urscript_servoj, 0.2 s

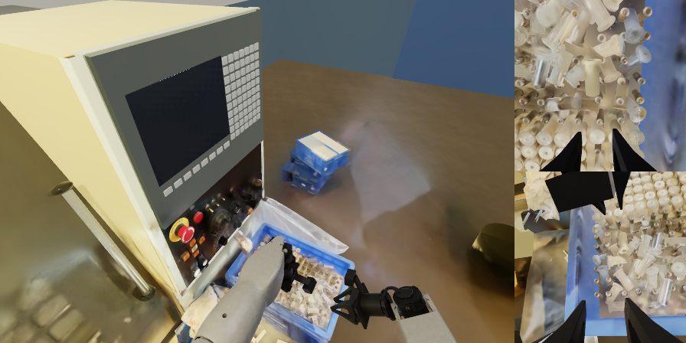R joints 7 -11 -1 89 18 -24 68, 476 -159 239, 27 73 -63, 81 -53 -27, 31. L joints 24 4 -37 -60 -65 -4 75, 563 -21 177, -4 -15 -99, -85 53 -4, 24. Torso joints -45. Base. Camera 155 61 1049, 76 1 -65, -1 -100 -3
servoj([0.1261, -0.1998, -0.0180, 1.5552, 0.3215, -0.4253, 1.1922]) # right
rq_move(168) # right
servoj([0.4233, 0.0756, -0.6522, -1.0404, -1.1260, -0.0768, 1.3142]) # left
rq_move(186) # left
set_torso([-0.045])
set_base([0.000, 0.000, 0.0000])

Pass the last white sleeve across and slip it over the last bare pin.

rq_move(165) # right
servoj([0.4194, 0.0670, -0.6407, -1.0365, -1.0700, -0.1006, 1.3106]) # left
rq_move(187) # left
